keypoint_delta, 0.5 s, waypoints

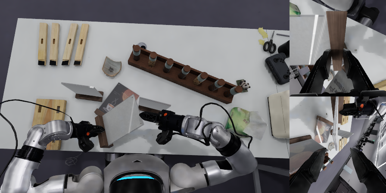R 37 568 50, -75 62 22, -62 -78 8, 52. L -139 684 1, 58 81 -3, -74 52 -43, 23. Camera 849, 5 98 20, 100 -5 0

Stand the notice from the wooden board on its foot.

R515504560490495435495503435 L500500500516488510483512490
